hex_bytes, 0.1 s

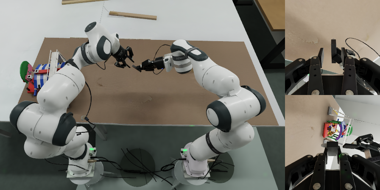R -7 885 649, -95 32 -5, -30 -93 -23, 22. L -60 853 658, 49 87 6, 60 -38 71, 38. Camera 1126, 2 89 46, 100 -2 0

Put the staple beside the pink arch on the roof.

800800800800800800FFF800800800800800800918
